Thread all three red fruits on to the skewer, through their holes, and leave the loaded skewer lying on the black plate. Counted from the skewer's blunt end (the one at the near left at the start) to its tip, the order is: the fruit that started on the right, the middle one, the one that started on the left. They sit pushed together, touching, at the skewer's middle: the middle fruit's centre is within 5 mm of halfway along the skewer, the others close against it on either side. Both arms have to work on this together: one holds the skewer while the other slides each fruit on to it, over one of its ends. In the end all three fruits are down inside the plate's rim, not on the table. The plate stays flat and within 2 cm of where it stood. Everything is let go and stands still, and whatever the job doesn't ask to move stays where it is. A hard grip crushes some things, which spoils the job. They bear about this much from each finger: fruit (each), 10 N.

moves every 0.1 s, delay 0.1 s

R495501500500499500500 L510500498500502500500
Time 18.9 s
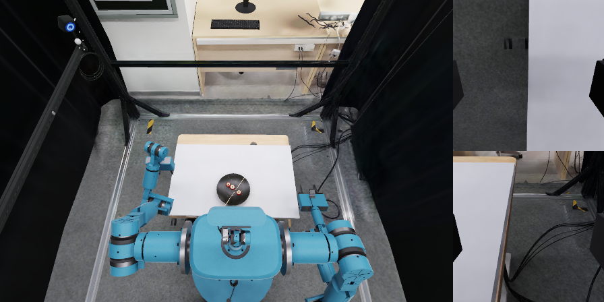C561 R611821368502538592600499498073e611799222 L404819390503600499600497496072e395792336

R491504497499497499500 L521501495500503500500
R479505497499494499495e520496500 L534501491500505500493
R469507496498491499495e526496503 L543501489500506500493
R459509495498488498493 L552501487501508500491
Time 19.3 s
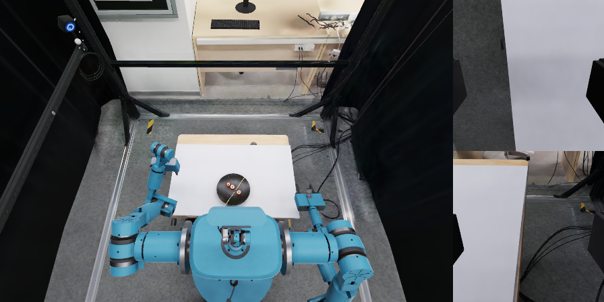C561 R604820369496538593600500504070e615799223 L414819388502600499600498490068e400793336

R454508496498488498495 L559501486501509500493
R453508494498487499493e524500513 L561501485500510500491
R453506493499486499494e529499516 L561501485500510500493e527500498
R454507489499485498493 L561501485500509500491e524498500
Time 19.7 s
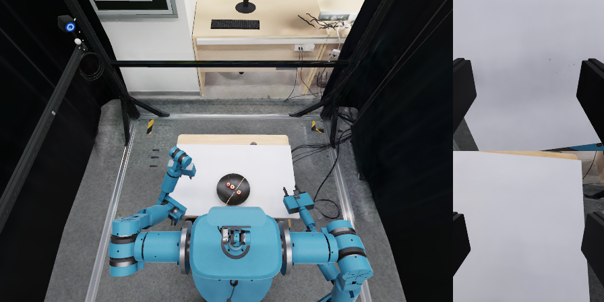C561 R584823367480540590597500522062e623799227 L437819382501600500597499477057e414795334

R453506486498485499494 L559501485500509500493
R455504483498485498493 L560500484500510500491
R456502481499485498494e529498525 L560500484500510500493
R457503478499484499493e532497529 L561501485500509499491e520490507
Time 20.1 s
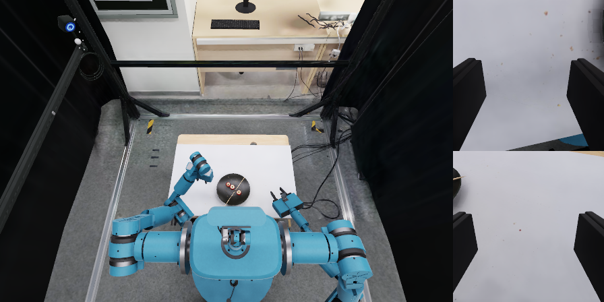C561 R563824361461541582590500543054e632799235 L462819376500600499593500464045e426793334

R459503477499483498495 L561500485500509499493e517487511
R459502475498483498493 L557499486501510501491
R459500475499483498494 L560499485501510500493
R465500478499485499494 L554499486500508500493
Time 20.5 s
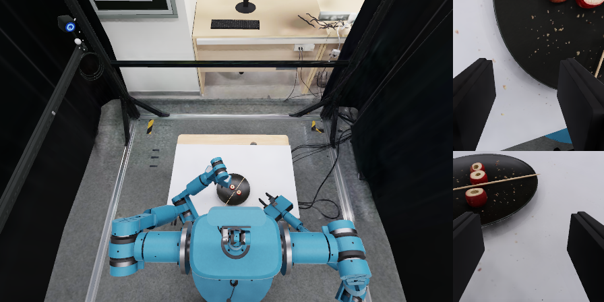C561 R544823352442543569577500564046e642799248 L487820369500600500587500451034e436788336

R469501481499487499500e514500536 L547499488500507500495e516478516
R480502486500491499500e511499530 L536499492501506500495
R489503492500495498500 L526499494501504501500
R497503496 L514499497
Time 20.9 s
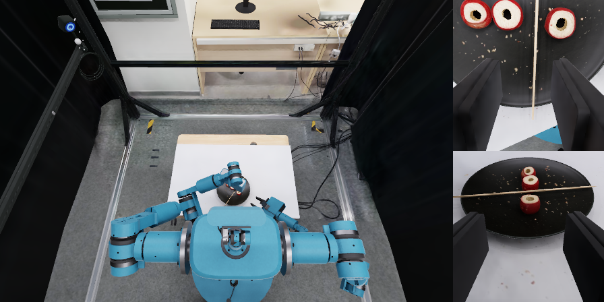C561 R532823346432544559565500576042e647799260 L504820364499600500582501443027e443780341

R500503497 L504498500
R502503499 L502499499
R502503499
R502503499
R502504499
R501502499
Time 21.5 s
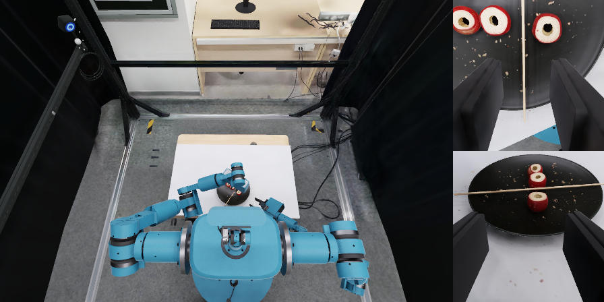C561 R531823345431544558565500576042e647799261 L507820364499600501582501442026e444777343

hold
hold
L498506498500500499491
L496512495500500500491
L490526490
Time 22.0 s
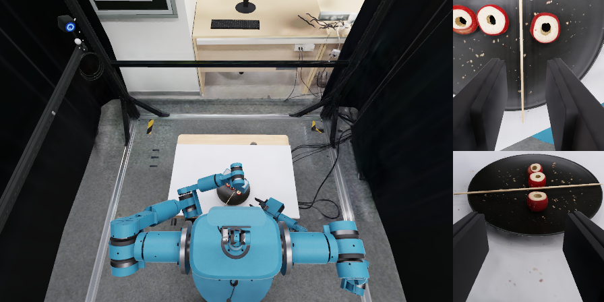C561 R531823345432544558565500576042e647799261 L506821363499600500582501442020e443779342

L487536486
L486539486e486530475
L489537488e491528472
L495528492
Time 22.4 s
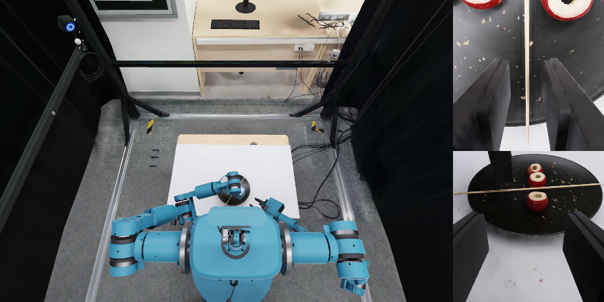C561 R531823345432544558565500576042e647799261 L502835359499600501582502442018e438787336

L498518497
L500508500
L499502500e503505492
Le503504493
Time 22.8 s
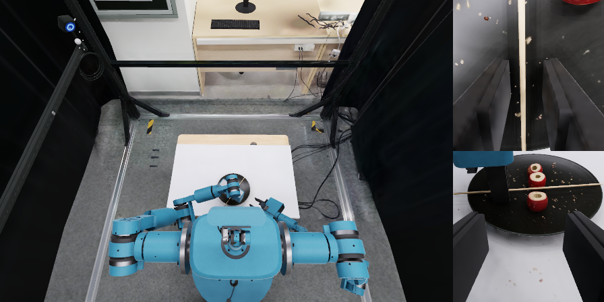C561 R531823345432544558565500576042e647799261 L501841358499600501582501442018e436791332

L501501498
hold
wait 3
L501500502
L502500503
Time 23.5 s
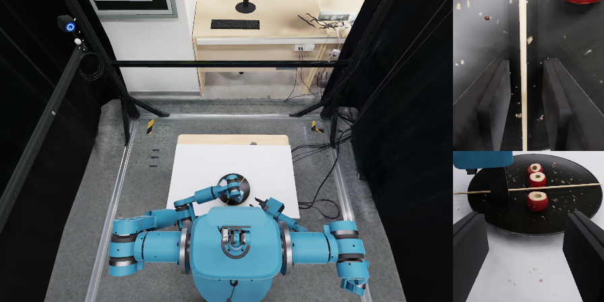C561 R531823345432544558565500576042e647799261 L501841357499600500582501442018e437792331

L501500501500500500482
L500500500500500499482e503503495
L500500500500500500493e503503495
hold
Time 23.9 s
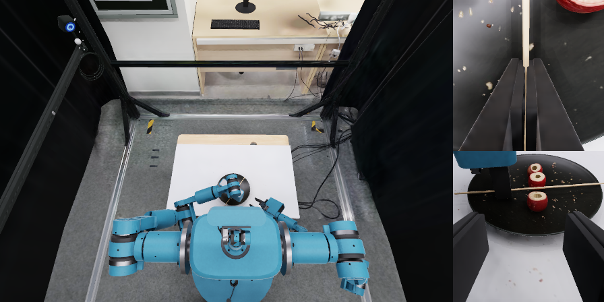C561 R531823345432544558565500576042e647799261 L501841358499600501582501442001e437792330

hold
hold
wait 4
L499492499503502496500
L499483498505503493500
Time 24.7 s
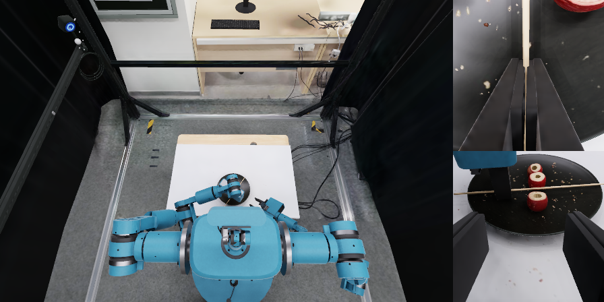C561 R531823345432544558565500576042e647799261 L502841358501600501581500442001e436793329

L496477505510506485500
L495473514516509478500e458525481
Re505498507 L489476519518510476500e448529471
Re505498507 L490479519518511474500
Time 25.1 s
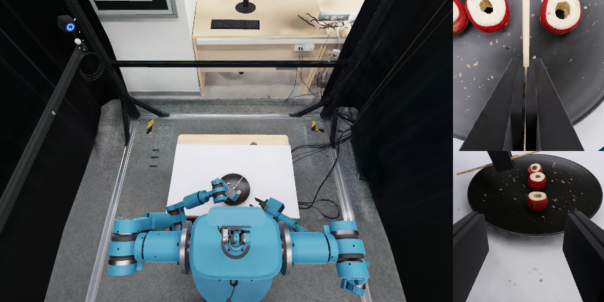C561 R531823344432545558565500576042e647799261 L501830362527595518573492432001e422800325

L487483521518511474500
L485486522518510475500e422512467
R495502506499500499500 L484490522518510475500e413499474
R490504511498500498500 L484493521518510475500
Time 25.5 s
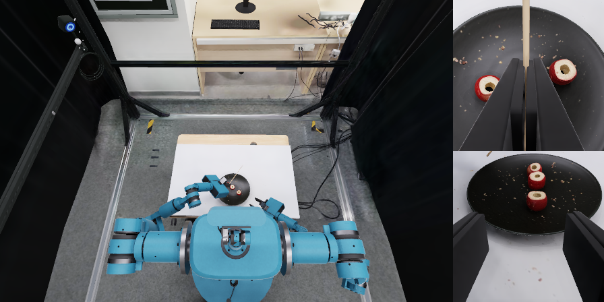C561 R531823345432545558565500576042e647799265 L498821371567567532554486417001e392806314

R477506524496500495500 L482498522519510476500
R468510534493500492500 L483500522518510476500
R465508538495499493500 L483502523517509477500
R466509536496499493500 L483501524517509478500
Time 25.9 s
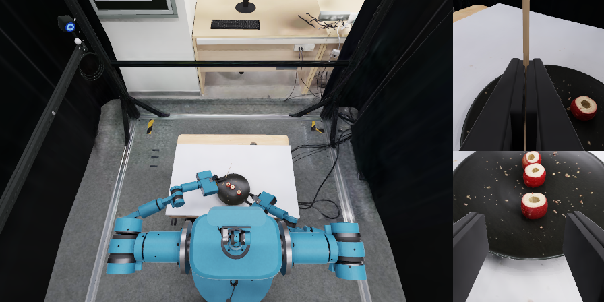C561 R522828355436556553565501576042e637804283 L494817380591526532535492407001e363798313

R478510523497500496500 L484502521514507483500e498484524
R487509512 L493503501512511487500e510499511
R496508504 L497507497505506496500
R499502501
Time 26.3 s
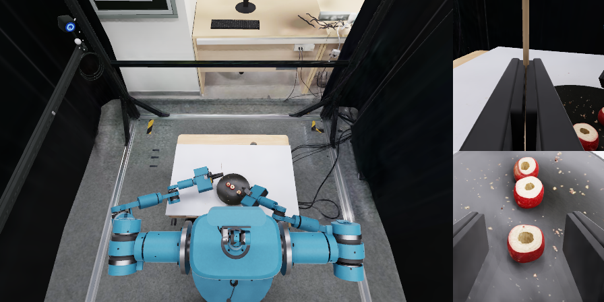C561 R514832364439561551564500577042e627805296 L490818386597501526526501403001e359789324

R501500501
hold
hold
hold
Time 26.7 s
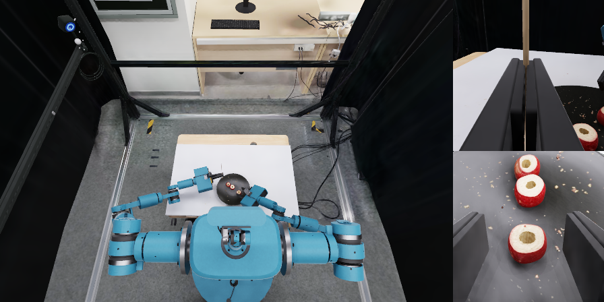C561 R514833364439561551564500577042e627805297 L490818386597501525525501403001e360789324

hold
R497504502
R495508504
R494513505
R494516505
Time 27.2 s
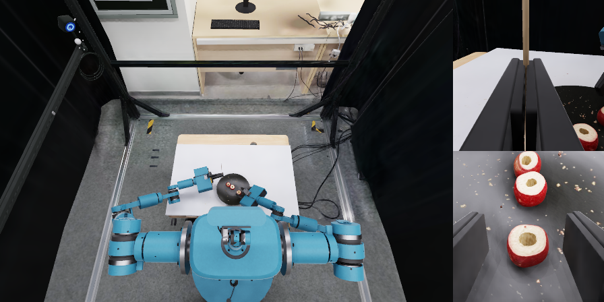C561 R512835365439561551564500577042e626805297 L490818386597501525525501403001e360789324

R496514503
R498511501
R499506500500500500486
R500502500500500500486
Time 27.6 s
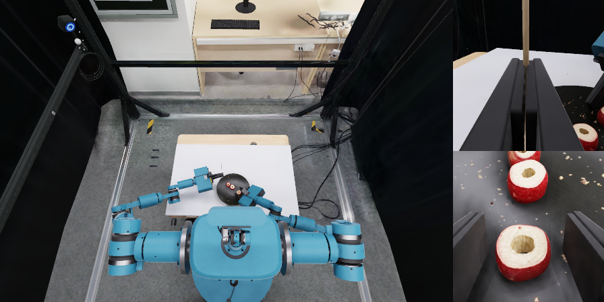C561 R511840367439561551564500577038e625805296 L490818386597501525525501403001e360789324

R500500500500500500493e502498505
Re502498505
hold
hold
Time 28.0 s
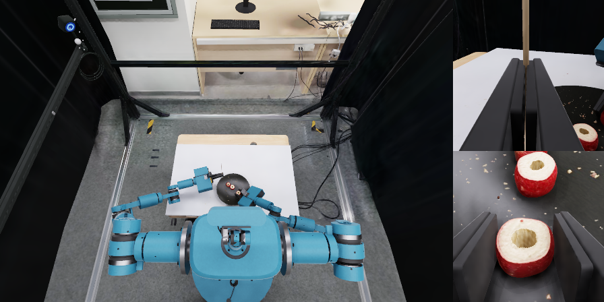C561 R510841365439561551564501577029e625805297 L490818386597501525525501403001e360789324

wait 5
R501493500
R501487499
R499471500
R498457501
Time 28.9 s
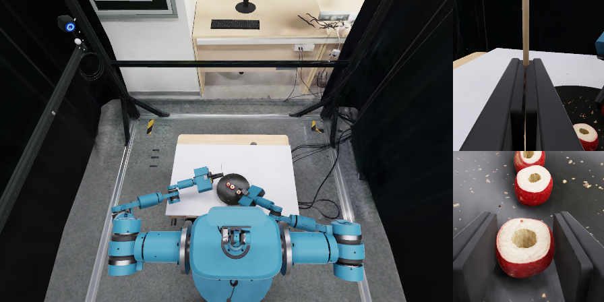C561 R511836365439561551564501577029e625805299 L490818386597501525525501403001e360789324

R490445506
R483439510
R479436512
R478436512
